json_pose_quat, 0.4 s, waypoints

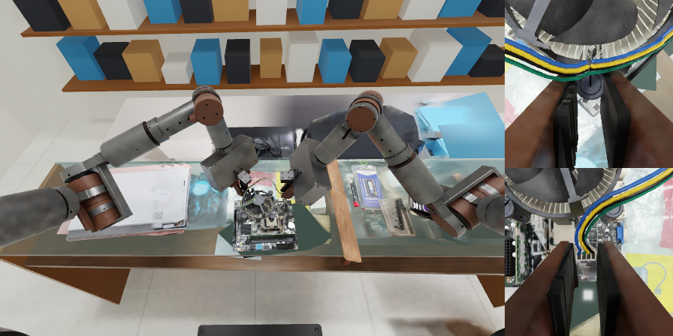R 516 -84 122, 0 42 -91, 100 1 0, 11. L 540 41 100, -24 -24 -94, -72 70 0, 12. Base. Head 0 51. Camera 155 -1 683, 62 2 -78, -1 -100 -3
{"right": {"position": [0.516, -0.084, 0.122], "rotation": [0.152, -0.688, -0.693, -0.154], "gripper": 0.011}, "left": {"position": [0.540, 0.041, 0.100], "rotation": [0.160, 0.383, -0.908, 0.066], "gripper": 0.012}, "base": [0.000, 0.000, 0.000], "head": [0.000, 0.899]}

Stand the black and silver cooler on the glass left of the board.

{"right": {"position": [0.564, 0.049, 0.112], "rotation": [0.153, -0.685, -0.694, -0.159], "gripper": 0.000}, "left": {"position": [0.591, 0.169, 0.090], "rotation": [0.158, 0.384, -0.907, 0.067], "gripper": 0.000}, "base": [0.000, 0.000, 0.002], "head": [0.000, 0.897]}
